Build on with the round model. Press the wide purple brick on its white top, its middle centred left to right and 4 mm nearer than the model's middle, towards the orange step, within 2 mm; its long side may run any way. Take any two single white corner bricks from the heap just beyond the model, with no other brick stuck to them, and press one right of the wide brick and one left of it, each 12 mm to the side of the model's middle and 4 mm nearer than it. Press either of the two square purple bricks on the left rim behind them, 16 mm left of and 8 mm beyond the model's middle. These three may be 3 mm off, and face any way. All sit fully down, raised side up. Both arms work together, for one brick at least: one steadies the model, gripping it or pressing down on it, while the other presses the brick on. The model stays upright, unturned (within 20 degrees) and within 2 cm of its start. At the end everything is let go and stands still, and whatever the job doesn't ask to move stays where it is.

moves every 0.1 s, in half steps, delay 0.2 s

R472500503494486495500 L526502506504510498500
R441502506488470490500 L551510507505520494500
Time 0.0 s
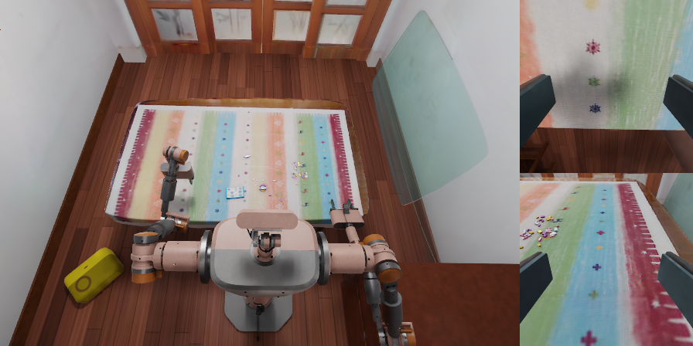C561 R610830387499539592600500501078e625802237 L406828410500600499600500500078e399808350

R424498511484462487500 L578514512509530489500
R416498512483458486500 L594516514512536489500
R415496513484456485500 L600516517512538489500
R416496512484458485500e549532614 L601516515512540489500
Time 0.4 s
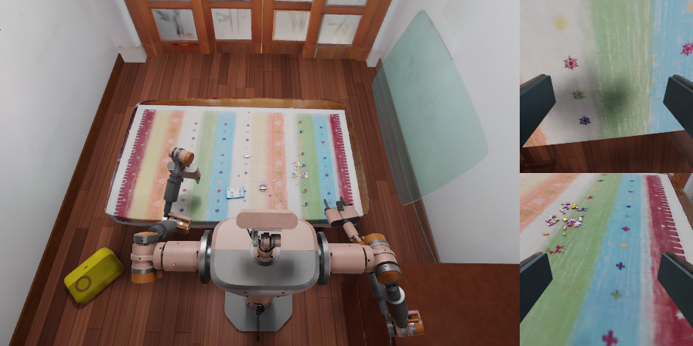C561 R596830389480549585597495525078e638806250 L420829413506600506598495479078e402808349

R417496510483458483500e529536624 L601516515513540487500
R416498512481458485500 L603516516512540489500e500500500
R416494515483458486500 L601516515512538489500e495496506
R419498511483458486500 L601518515512540489500
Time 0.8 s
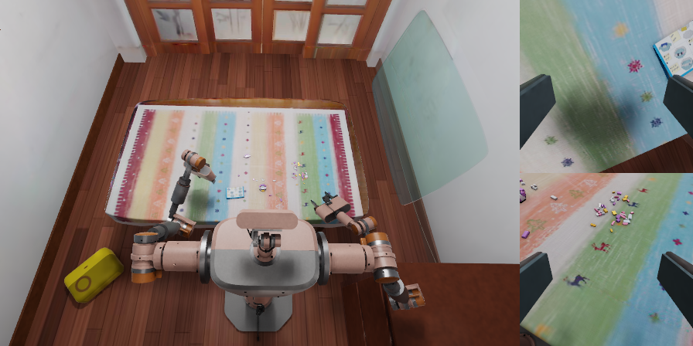C561 R580829391464560571585490551078e646811271 L439831417516598512588492452078e406809349

R417496513483458486500 L600518517512540489500
R417496513483458486500 L600516517512538489500
R419496511483458486500 L601516515512538489500
R417498510483458486500 L601516515512538489500e500484523
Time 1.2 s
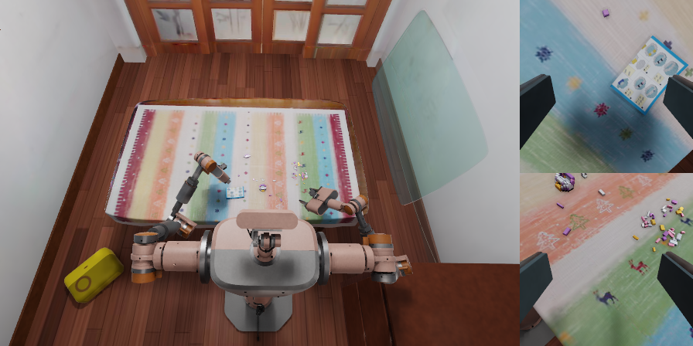C561 R563828394453573550565490576078e643816301 L461833421528595515568492427078e407808351

R419498511484458485500 L600516517512538489500e497478529
R422498511484460485500 L597516517512540489500
R437498508486468489500 L585514515510534490500
R452498505489474491500 L580512513508528491500
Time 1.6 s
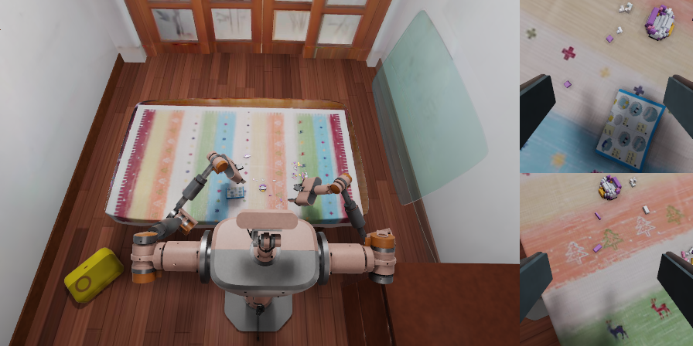C561 R544828396449583523535496594078e631814331 L485836426541590514538497408078e409804357

R475500503494486495500 L562512509505522494500e505478525
R496504499 L546510507504516495500e495478525
R503506497 L520506504503508497500
R504506498 L503506500
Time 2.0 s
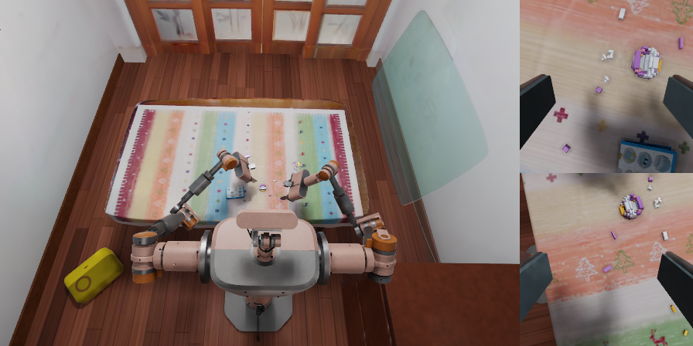C561 R536826397450585513524499597078e623810342 L500837428549587510519501402078e413801361

R504506495 L498504499
R504506495 L498504499
R504504498 L498504499
hold
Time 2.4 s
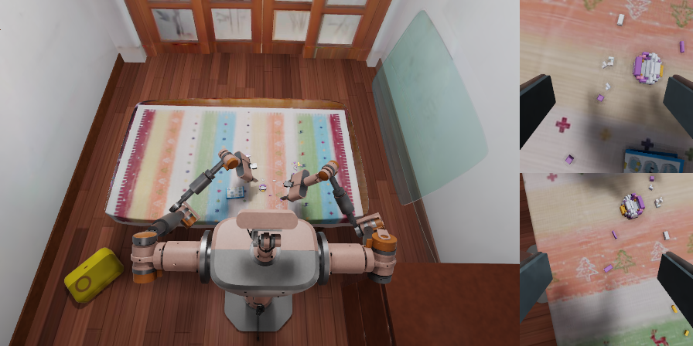C561 R537827397450586513524499597078e623810342 L500837429549587511519502402078e412799362

hold
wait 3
R497526500502486501460 L523518503497508497460
R494550501503470503460 L549534506495514496460
R497566500502464501476 L561550508493518497468
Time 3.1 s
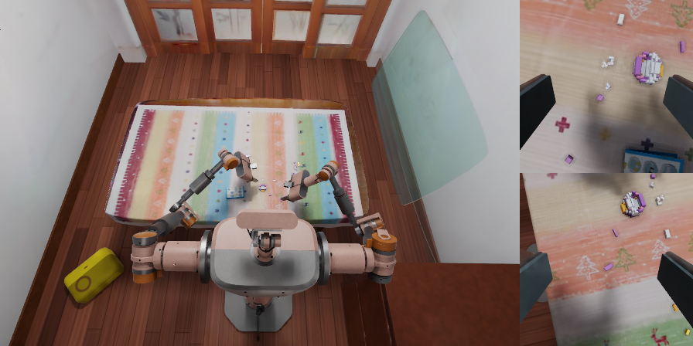C561 R536829397449585511518498598059e624810342 L501840429549586509517500401058e414798363

R497570500502460501492 L569552510494522495483e544452541
R497572500502460501500 L549548506493516497494e529454537
R497572503503462503500 L525542505494512498500
R499560502500470503500 L509530502500504497500
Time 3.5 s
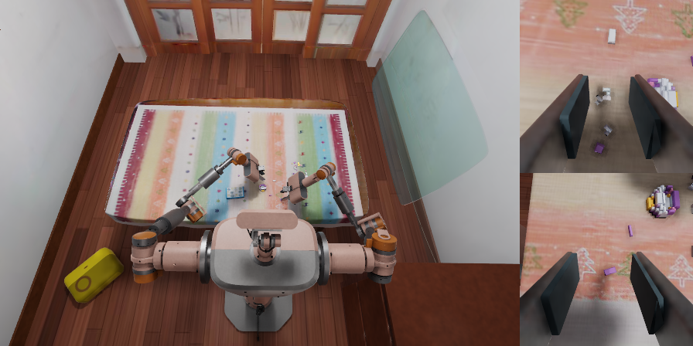C561 R536841397447585499491495600037e625810341 L513849430553585499504496400028e420793367

R498546499499476502500 L503518500504496498500
R499530502498486499500 L498510499e478498505
R497518503497496495500 L498504499e477486515
R497508503
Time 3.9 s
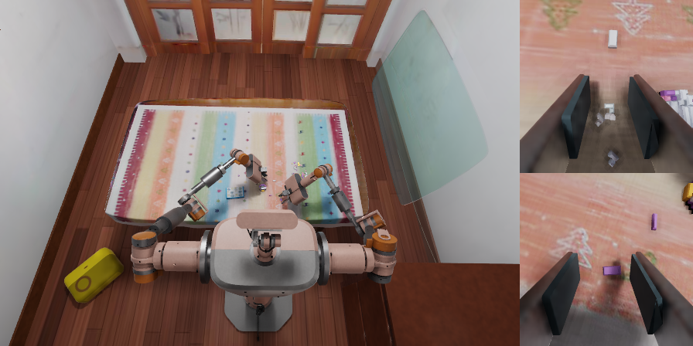C561 R536853397448584489470494595037e625810343 L515854430554584498501496400027e423791369

hold
hold
hold
L496500502
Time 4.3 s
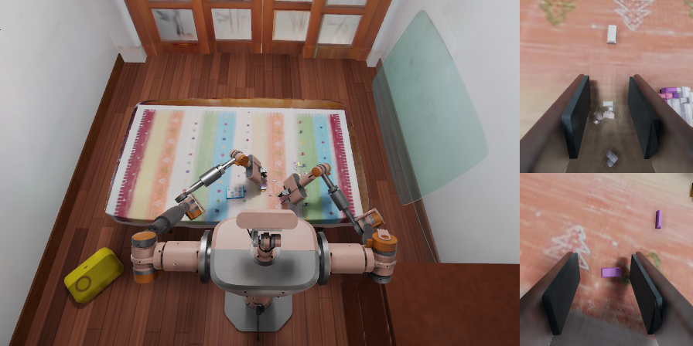C561 R536854397449585487469496595037e623809344 L515854430554584498501497400027e420790370

L492500504
L495502503
L499502502
L498502499500498500500e486496504
L498504499e483496505
L498504499
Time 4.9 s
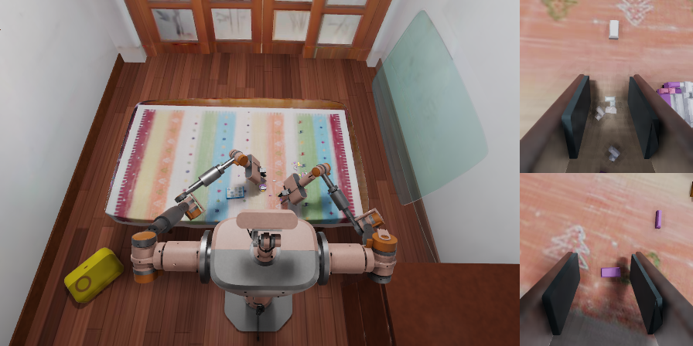C561 R536854397449585487469496595037e623809344 L514855431554584498502496400027e419790370

hold
hold
hold
R498502499500500500486 L500500500501500498487
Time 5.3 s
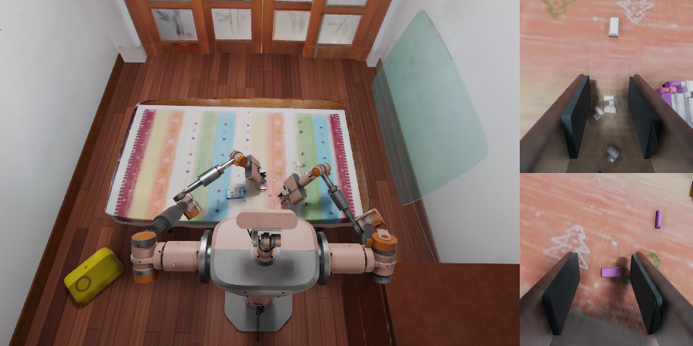C561 R536854397449585487469496595037e623809344 L514855430554584498502497400027e418789371

R497502500500500500486 L500500500501500498487
R496502502498500499495 L500502500
R496504502
R497504503
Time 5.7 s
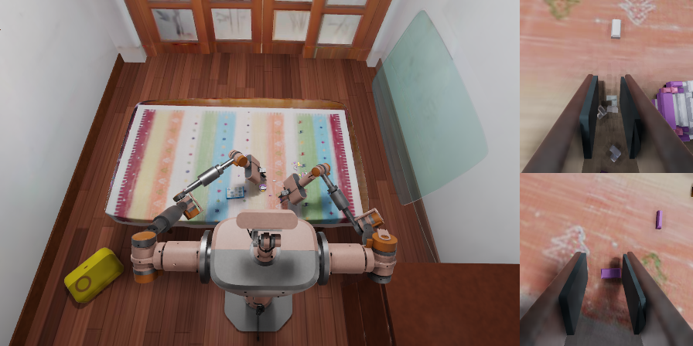C561 R535855397449585487469496595025e623809344 L514855431555584499502497400014e418790371

R497502503 L502502501
R499502502
R497504500498500499500 L500502500503498500500
R497504500 L500504500
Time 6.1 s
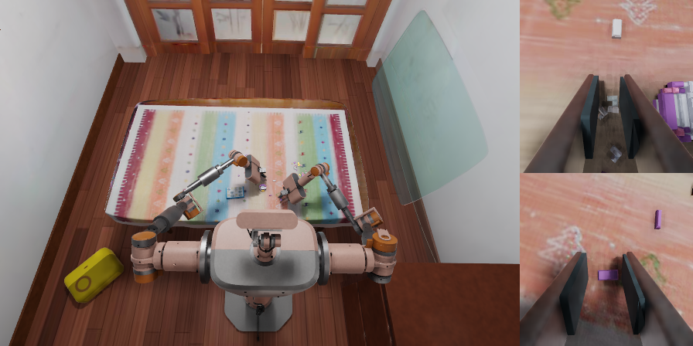C561 R535855398450585486469497595025e622809345 L514855431555584499503497400014e417790371

R499504502498498499500 L501504498
R500506500 L497504500
R498504499498500499500 L499506502503498500500
R497504500500500497500 L500506500
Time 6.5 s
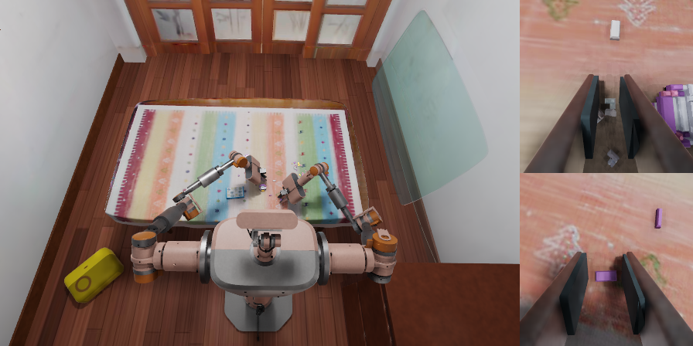C561 R535856398451586485468498595024e621808346 L514855431555583500503498400014e417791370

R499504502 L498504499501498498500
R500504500 L500504500
R500500500 L500500500
R500500500 L500500500
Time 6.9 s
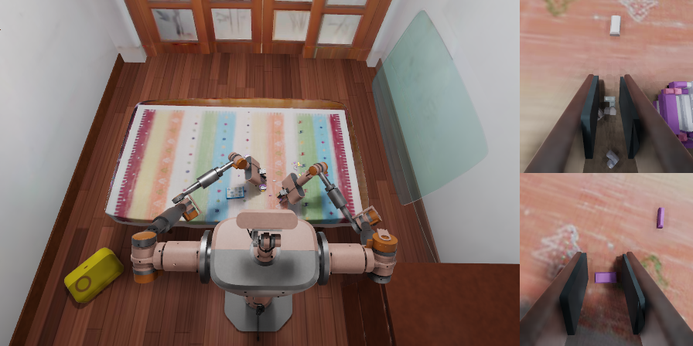C561 R534857398452586485468499595024e621808346 L514856430556583501504499400014e416792369

hold
hold
hold
L500502500
L500504500
hold
L500504500
L500500500
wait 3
R500500500500500500486 L500502500500500500492
R500500500500500500486 L500502500500500500492
R499500502500500500495
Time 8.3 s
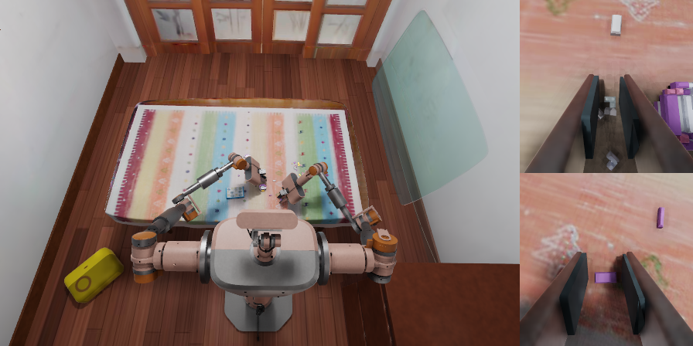C561 R534857398452586485468499595020e620808346 L514856431556583502504500400010e416792369

R500500500
hold
L500500500500500500506
R497476503500502500506 L497474497500500497500
R492452507500504500500 L494448498501500493500
R461456525499510502500 L460452483503500487500
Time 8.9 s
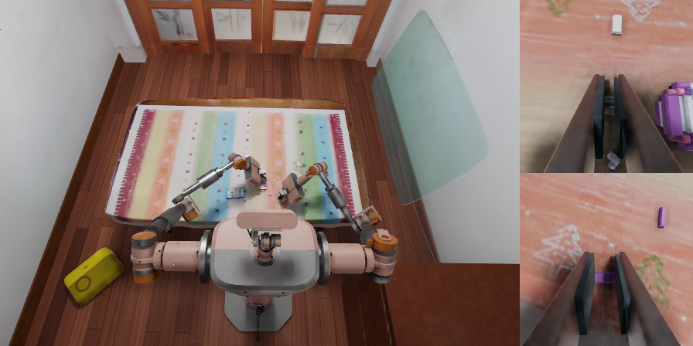C561 R534856398452586485469499595014e619808348 L514856430556583502504499400006e413793368

R432470546496514502500 L424466467502498481500
R419482553496514502500 L406480457502498478500
R415486554497516500500 L402488456502498478500
R424488546496514499500 L408494461501498483500
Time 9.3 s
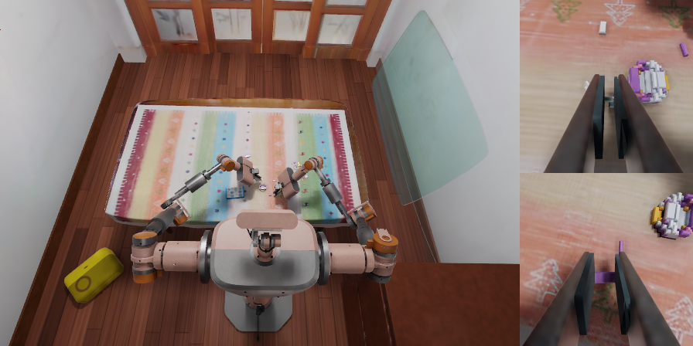C561 R523849406450586488478501597014e611804353 L502847424566575503505500400006e398798362

R433490541497510500500 L420492466501498483500
R450500529497508500500 L436494474501498486500e446522443
R469510519497508500500 L452496479500498490500e464516453
R488514506500506500500 L475498490
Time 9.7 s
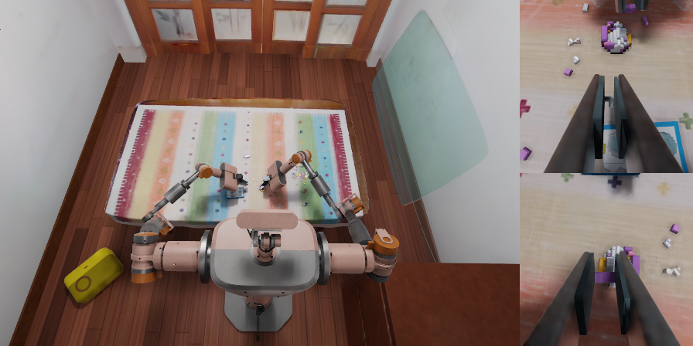C561 R509847415449585491486503599014e600800359 L485846417575566505506501400006e381803350

R500514497504506498500 L491498498
R503508497
R501502496
hold
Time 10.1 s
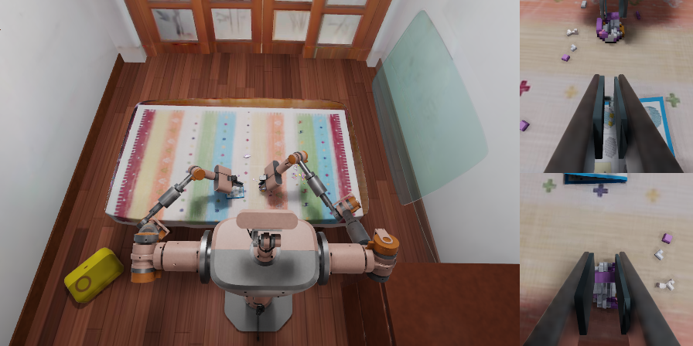C561 R507849416449586493490502600014e597800359 L482846416576565505506501400006e377804346

hold
hold
R504502501
R506504502502502501500
R507508501
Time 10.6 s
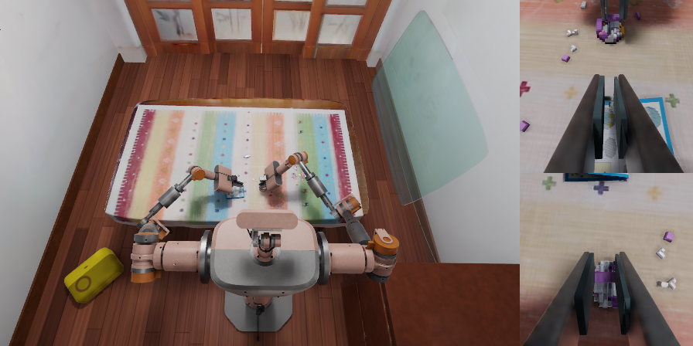C561 R508850416449586494491502600014e598801358 L482845416576565505506501400006e377804346

R505510497503502500500
R503508497
R503506497503502500500
R501504498
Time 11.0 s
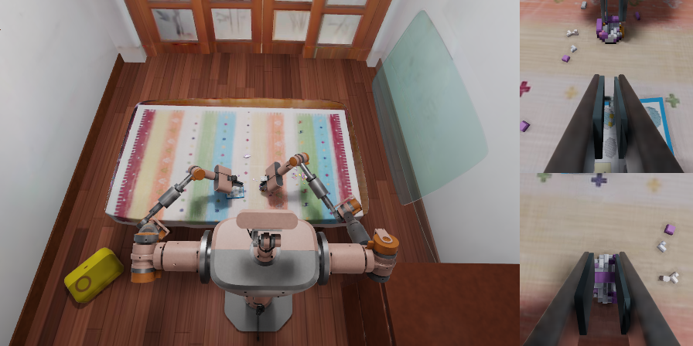C561 R509851416449586496492500600014e599802357 L482845416576565505506501400006e377804346

hold
hold
hold
R501502498
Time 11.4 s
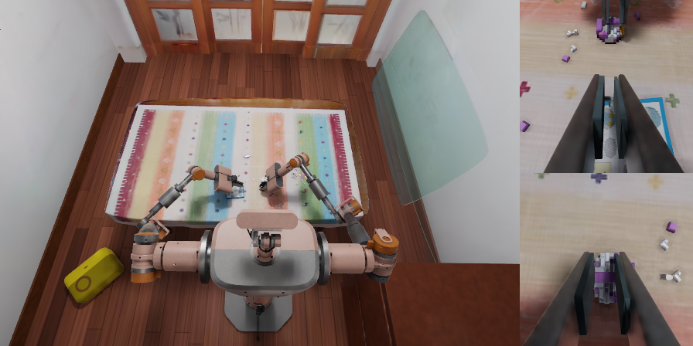C561 R509852415449586497493499600014e600803356 L482845416576565505506501400006e377804346

R501502498501502498500
R503502500
R500502500
R500504500
R500504500
R500504500
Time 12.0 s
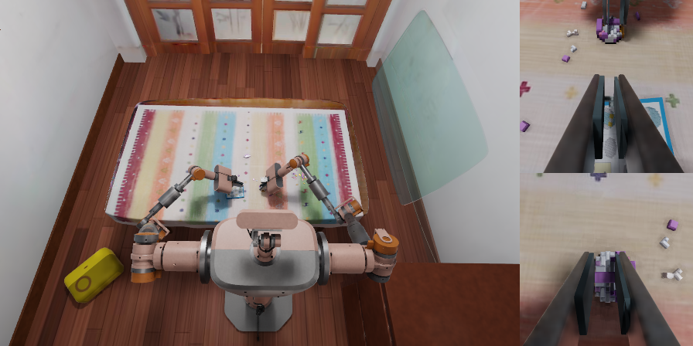C561 R509852415449586498494498600014e600803356 L482845416576565505506501400006e377804346

R501504498
R503506500
R501508498
R500500500
R500500500
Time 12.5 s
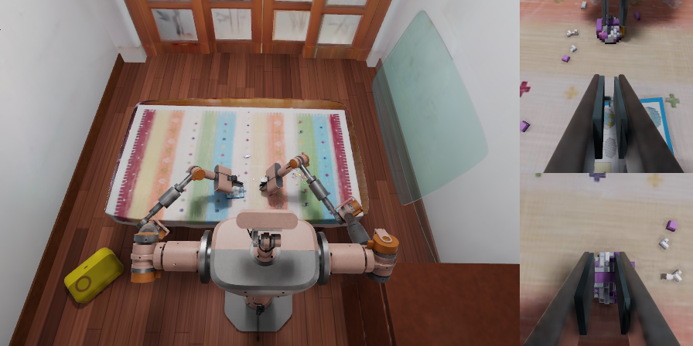C561 R509852415449586498494498600014e600803356 L482845416576565505506501400006e377804346

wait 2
R503500500
R503496500
R500494500500500500514
R500494500
R500484500500500500496
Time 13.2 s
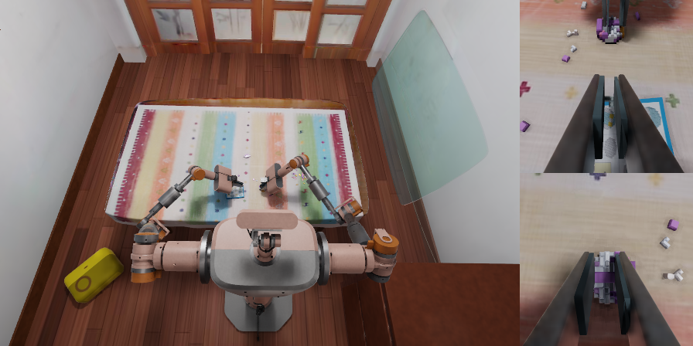C561 R509853415449586498494498600023e600803356 L482845416576565505506501400006e377804346

R500472500500500500493
R490480515500518500500
R483494530498534499500
R481498533498536499505
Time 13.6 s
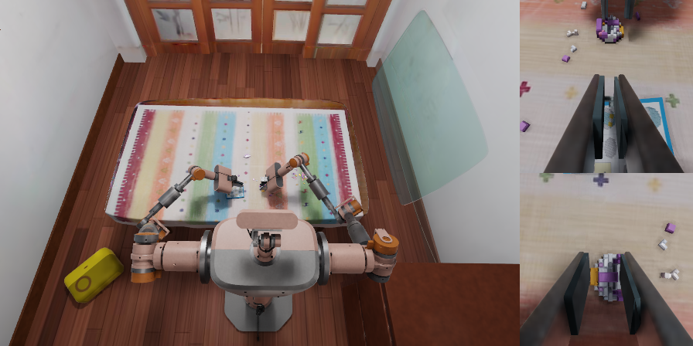C561 R509849417450587501500499600021e599803356 L482845416576565505506501400006e377804346

R478500531498538499505
R479500532498538499500e485494506
R480500530498536499500e482490509
R482504532498536496500
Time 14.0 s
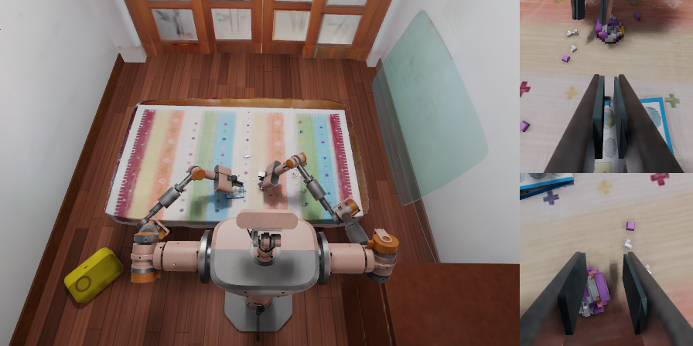C561 R505850423453587513529502596026e595802356 L482845416576565505506501400006e377804346

R479504532498538496500
R484512523500536497500
R490520515500534497500
R493518505500518500500
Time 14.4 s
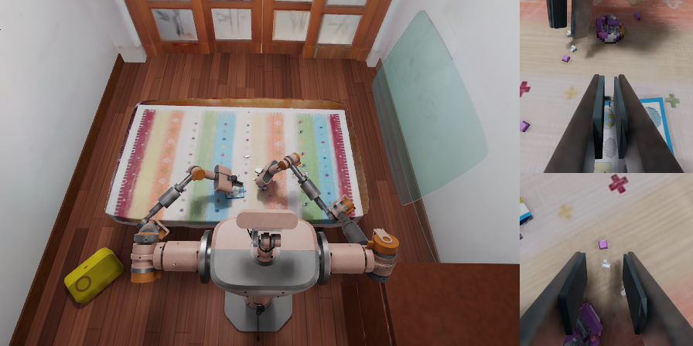C561 R502851430460589524555502583026e591802356 L482845416576565505506501400006e377804346

R497516497503504503500e515506497
R501508498e519502502
R503502500
hold
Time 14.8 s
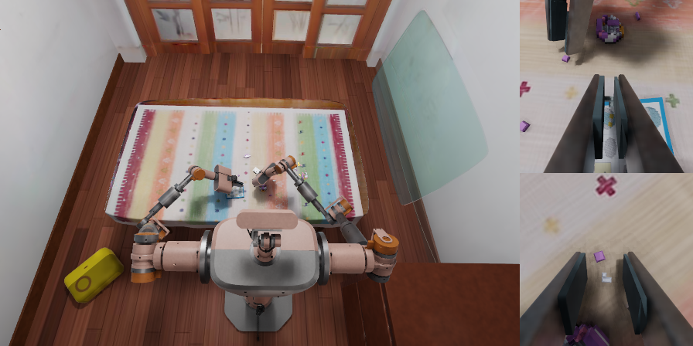C561 R501855430462588528562502579026e589802355 L482845416576565505506501400006e377804346

hold
hold
R500502500502500501489
R500508500503500503489
R500510500503500503495
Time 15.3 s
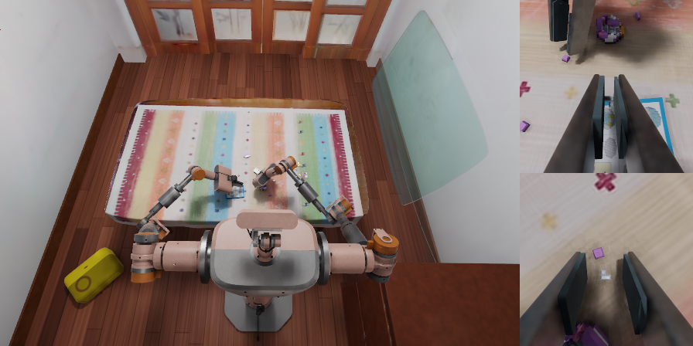C561 R501854431462588529562501579020e590803355 L482845416576565505506501400006e377804346

R503510497
R503508497502502501500
R503508500e517500504
R501508498e517496508
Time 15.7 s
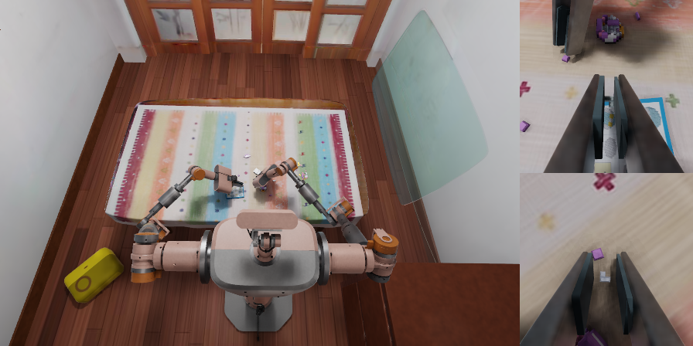C561 R501856431460587530562501578016e591803354 L482845416576565505506501400006e377804346

R500500500
R500500500
hold
R501500498
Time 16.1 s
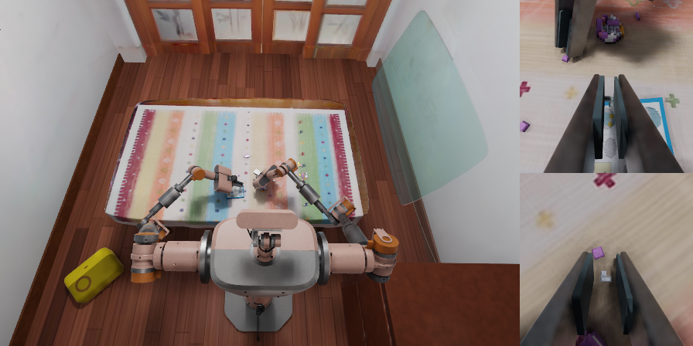C561 R501857430461587531562501578016e593803355 L482845416576565505506501400006e377804346

hold
R500500500500500500491
R501500498500500500491
hold
hold
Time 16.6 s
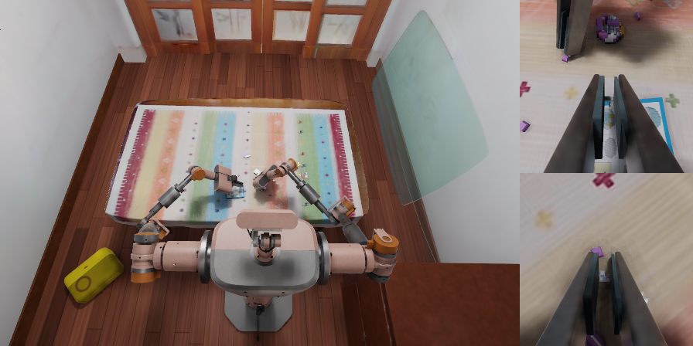C561 R501857430461587531562501578006e593803355 L482845416576565505506501400006e377804346

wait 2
R501478498500492500506
R503458497502484501500
R514460486503470503500
R524470470504460501500
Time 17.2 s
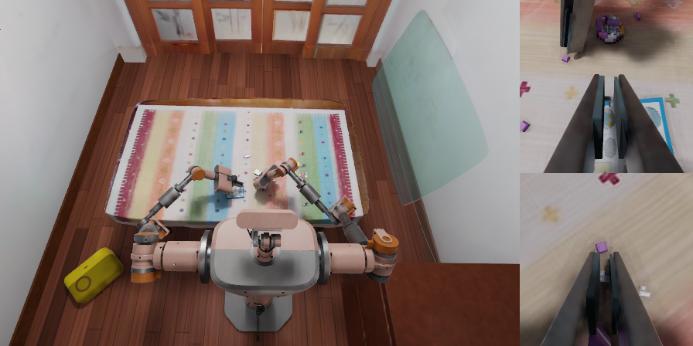C561 R501853429459587528558501582006e596803355 L482845416576565505506501400006e377804346

R530480463503460503500
R534488461503458503500
R536492459502458501500
R536492459503458500500
